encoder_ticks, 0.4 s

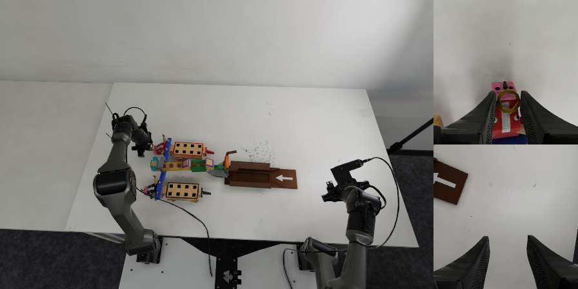R joints -23 50 -43 1 55 -44, 204 -373 198, 49 -19 -85, 27 -89 36, 41. L joints 14 109 -83 -11 60 -74, 398 356 95, 17 -11 -98, 99 6 16, 26. Camera -81 34 996, 48 3 -88, 4 -100 -1
1791,2618,1564,2060,2678,1552,41,2203,3288,1107,1922,2736,1202,26

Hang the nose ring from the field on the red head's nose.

1791,2618,1564,2060,2678,1552,42,2204,3286,1106,1923,2726,1201,22
